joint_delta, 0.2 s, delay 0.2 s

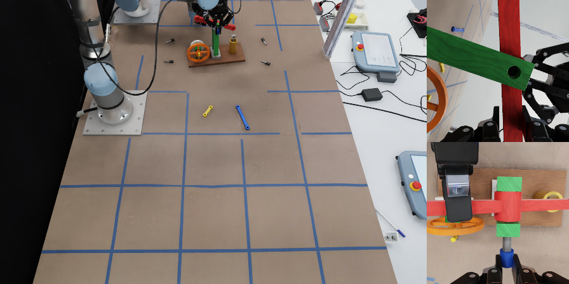R joints 111 -81 101 -110 -92 -79, 456 -69 199, 0 -3 -100, 99 15 -1, 16. L joints -88 -132 -131 83 10 -111, 396 -9 208, 22 -98 1, 34 8 94, 26. Camera 426 -1138 1018, 0 51 -86, 100 -1 0

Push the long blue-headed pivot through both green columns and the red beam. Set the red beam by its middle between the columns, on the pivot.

R505502497502492505485 L500500500500500500501
